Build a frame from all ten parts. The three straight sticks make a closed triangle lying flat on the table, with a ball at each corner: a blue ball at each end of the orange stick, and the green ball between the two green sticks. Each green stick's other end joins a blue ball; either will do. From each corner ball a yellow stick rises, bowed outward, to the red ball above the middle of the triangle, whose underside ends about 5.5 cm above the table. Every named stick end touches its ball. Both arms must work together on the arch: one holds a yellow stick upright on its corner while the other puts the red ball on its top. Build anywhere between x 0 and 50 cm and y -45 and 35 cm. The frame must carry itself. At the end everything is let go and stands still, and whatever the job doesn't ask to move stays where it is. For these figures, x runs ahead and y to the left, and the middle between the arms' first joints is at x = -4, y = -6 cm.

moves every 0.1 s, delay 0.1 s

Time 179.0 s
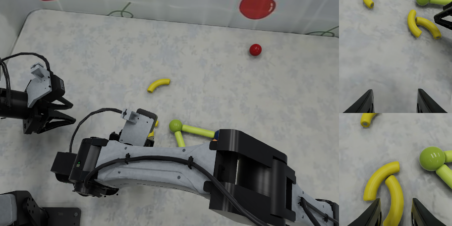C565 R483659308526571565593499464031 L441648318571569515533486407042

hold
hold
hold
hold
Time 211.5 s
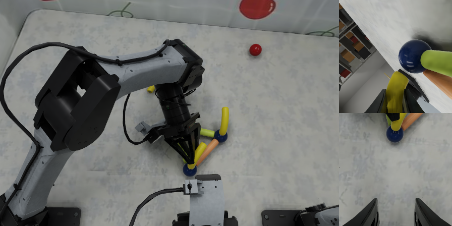C565 R512641262497589545600500507036 L511656292532549419544568559017

hold
L500500499
L500501499
L500501499
L500502499
L500502499
L499503498
L499503498
L499503498
L499503498
L499503498
L499502498
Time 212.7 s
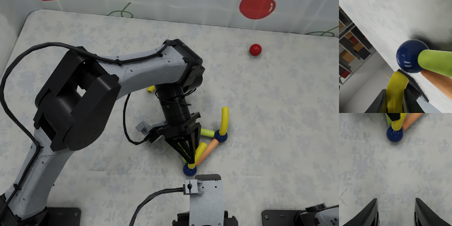C565 R512641262497589545600500507036 L511656292532550419545567559017

L499502498
hold
hold
hold
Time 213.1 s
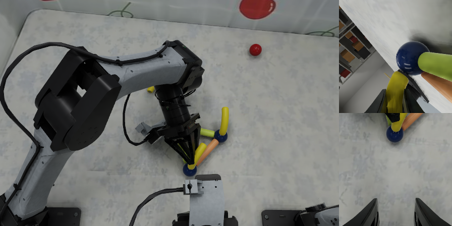C565 R512641262497589545600500507036 L511657292532549419544568559017

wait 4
L499502499
L499503499
L499503499
L500503500
hold
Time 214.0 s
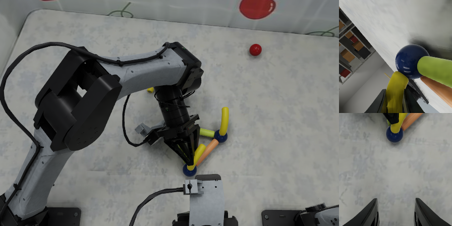C565 R512641262497589545600500507036 L511658291532549419544568559017

hold
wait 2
L500501501500500500520
L500500501500500500520
L501500500500500500515
